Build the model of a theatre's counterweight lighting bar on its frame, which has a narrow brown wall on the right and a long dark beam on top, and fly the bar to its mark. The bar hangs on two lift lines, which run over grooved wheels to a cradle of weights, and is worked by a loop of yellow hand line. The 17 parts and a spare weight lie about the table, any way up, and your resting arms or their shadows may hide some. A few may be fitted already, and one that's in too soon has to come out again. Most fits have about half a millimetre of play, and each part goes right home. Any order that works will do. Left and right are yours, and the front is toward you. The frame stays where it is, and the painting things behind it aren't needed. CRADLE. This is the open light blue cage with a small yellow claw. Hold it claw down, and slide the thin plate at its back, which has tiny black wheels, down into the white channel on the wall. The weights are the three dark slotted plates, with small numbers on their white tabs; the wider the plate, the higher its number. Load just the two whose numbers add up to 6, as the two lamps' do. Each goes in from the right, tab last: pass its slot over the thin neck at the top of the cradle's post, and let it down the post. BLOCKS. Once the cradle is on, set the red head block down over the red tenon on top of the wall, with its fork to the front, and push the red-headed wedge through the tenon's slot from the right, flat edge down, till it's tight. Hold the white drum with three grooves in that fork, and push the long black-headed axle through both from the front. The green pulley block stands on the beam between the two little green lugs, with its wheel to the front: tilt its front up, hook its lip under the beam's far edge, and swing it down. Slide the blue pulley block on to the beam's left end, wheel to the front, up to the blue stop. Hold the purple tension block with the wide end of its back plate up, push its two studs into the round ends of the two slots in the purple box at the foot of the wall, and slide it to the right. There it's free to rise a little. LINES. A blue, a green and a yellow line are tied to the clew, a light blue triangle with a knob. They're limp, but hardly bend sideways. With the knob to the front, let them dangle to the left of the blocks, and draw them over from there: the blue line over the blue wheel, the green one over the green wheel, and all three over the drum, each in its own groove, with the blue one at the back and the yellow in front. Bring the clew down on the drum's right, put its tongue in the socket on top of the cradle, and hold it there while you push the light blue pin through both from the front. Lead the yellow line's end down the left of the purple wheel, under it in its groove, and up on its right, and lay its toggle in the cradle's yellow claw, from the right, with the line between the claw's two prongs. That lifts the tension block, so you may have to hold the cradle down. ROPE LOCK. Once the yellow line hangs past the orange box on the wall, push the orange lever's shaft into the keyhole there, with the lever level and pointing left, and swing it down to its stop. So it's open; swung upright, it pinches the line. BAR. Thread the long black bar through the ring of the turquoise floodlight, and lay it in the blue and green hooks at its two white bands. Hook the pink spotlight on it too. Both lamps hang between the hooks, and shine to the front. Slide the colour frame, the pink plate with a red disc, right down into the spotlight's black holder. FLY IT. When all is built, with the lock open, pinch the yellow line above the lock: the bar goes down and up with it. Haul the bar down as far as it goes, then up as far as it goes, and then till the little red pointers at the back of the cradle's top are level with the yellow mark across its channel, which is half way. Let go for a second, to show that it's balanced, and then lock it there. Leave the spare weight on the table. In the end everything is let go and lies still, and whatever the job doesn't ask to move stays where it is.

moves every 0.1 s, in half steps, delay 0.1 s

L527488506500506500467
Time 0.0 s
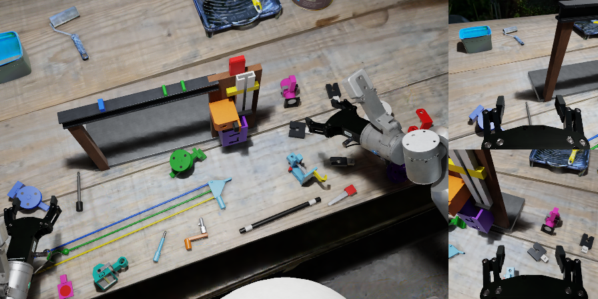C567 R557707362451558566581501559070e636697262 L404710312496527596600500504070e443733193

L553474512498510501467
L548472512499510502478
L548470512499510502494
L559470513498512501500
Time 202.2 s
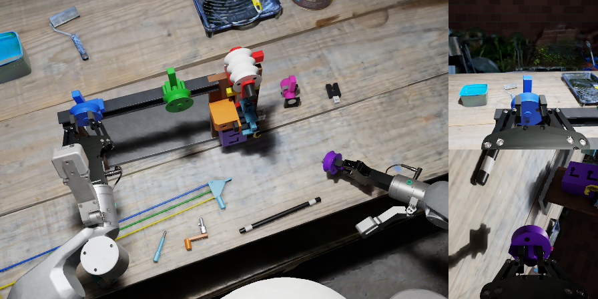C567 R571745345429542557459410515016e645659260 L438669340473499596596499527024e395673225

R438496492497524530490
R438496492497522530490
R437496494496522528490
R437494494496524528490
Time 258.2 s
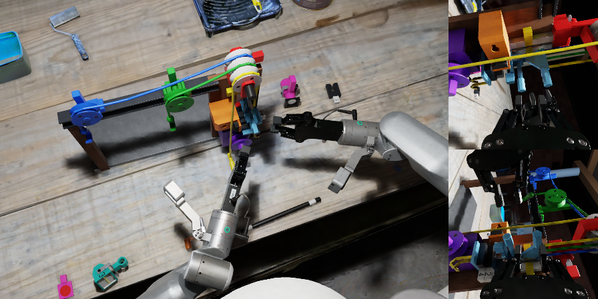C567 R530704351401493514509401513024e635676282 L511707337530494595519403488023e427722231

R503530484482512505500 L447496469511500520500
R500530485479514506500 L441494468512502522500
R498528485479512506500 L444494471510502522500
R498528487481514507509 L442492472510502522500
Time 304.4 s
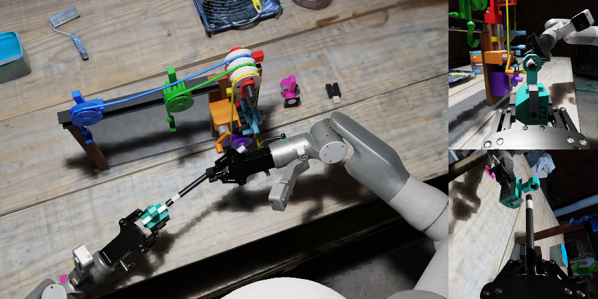C567 R493714327405523479470414541011e617701290 L466724307576477561563502422037e396686212

R485488495503500503490
R485490495
R485490495503498503490
R489490497
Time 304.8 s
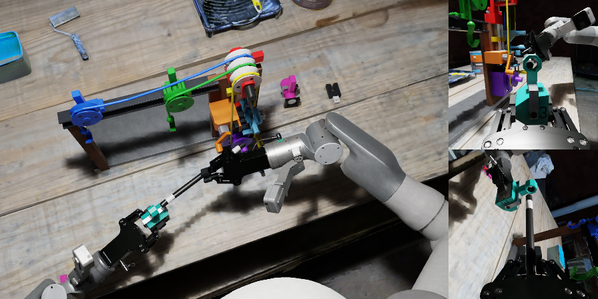C567 R490713326405523479471413539011e615702290 L466724307576477561563502422037e396686212

R494492498
R498494501
R498494501
R498494501
R498494501
R498496501
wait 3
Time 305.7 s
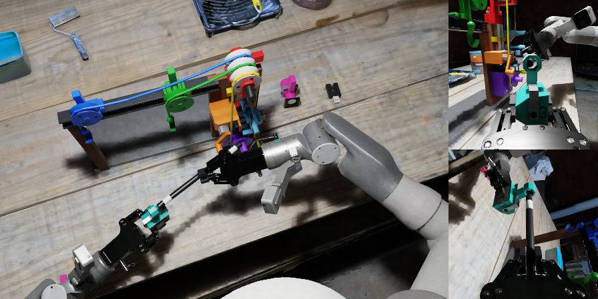C567 R489712326405522479471412539011e615702290 L466724307576477561563502422037e396686212

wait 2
R503502497499502504490
R504504495498504506490
R504508493
R504504495
R499502496
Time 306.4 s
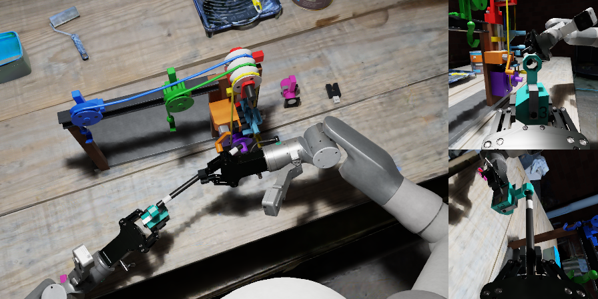C567 R490712325404519480474412540011e615703289 L466724307576477561563502422037e396686212

R496502493
R493502489
R491500489
R491502489
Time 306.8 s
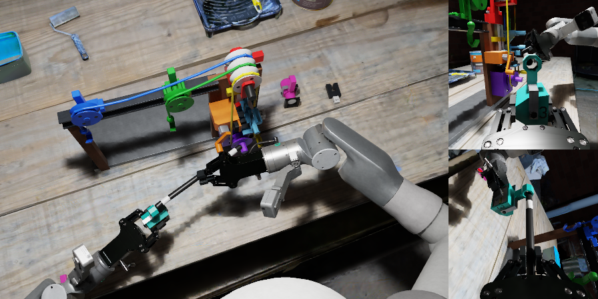C567 R489712325404519481474412540011e615703289 L466724307576477561563502422037e396686212

R489502486
R488500484
R489500482
R482502476
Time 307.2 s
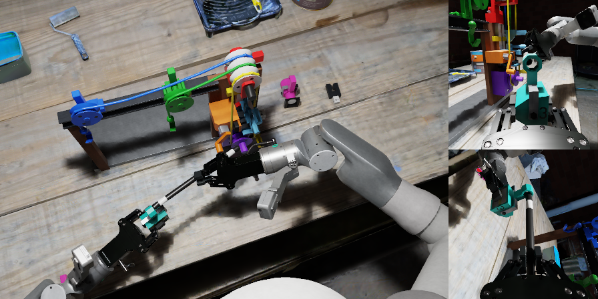C567 R487712324404520482475412540011e614704289 L466724307576478561563502422037e396686212

R473502471
R469502466
R471502464
R472502467
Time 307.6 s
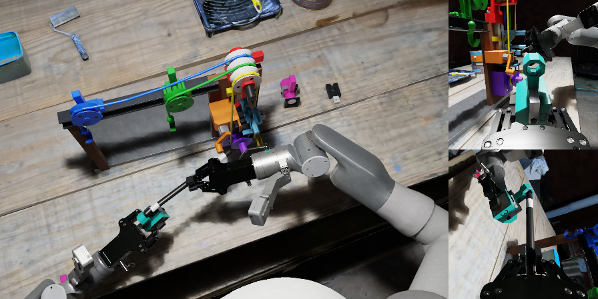C567 R482712320404520482474412540012e612705290 L466724306576477561563502422037e396686212

R477500472
R477496466498494501490
R481494465497492503490
R486494471499494502490
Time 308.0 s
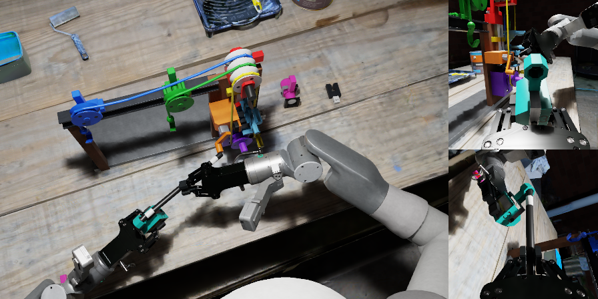C567 R479712318404520482474412541011e611707290 L466724306576477561563502422037e396686212

R485496473
R483496472 L497500503
R482496470499494502490
R481496465499494502490
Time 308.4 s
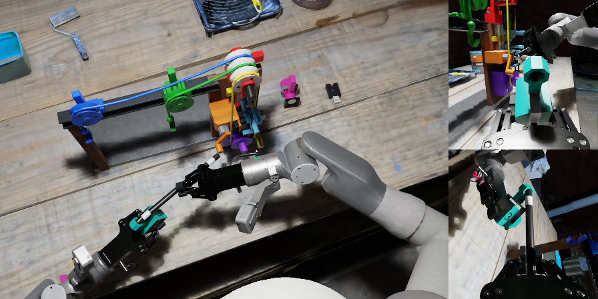C567 R478712318404521483474412540011e610707290 L466724307576478561563502422037e396686212

R484496464497492503490
R488496465497492503490 L504496499
R489498467498492501490 L504496499
R491498468498492501490 L504496501
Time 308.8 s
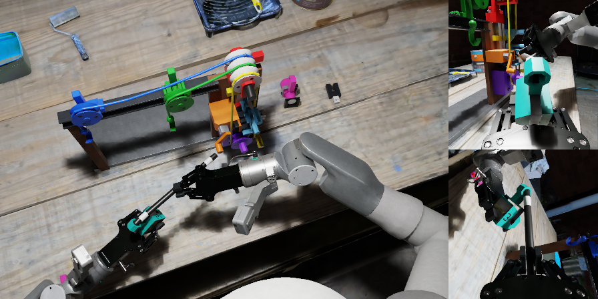C567 R477712318404521484474412540011e609707290 L465724306576478561563502422037e396686212

R493498469498492501490 L506496502
R493500469499492502490 L506496502
R493500469499492502490 L504496501
R493500469498492501490 L504496501
R493500469498494501490 L506496502
R492500470498494501490 L506496502
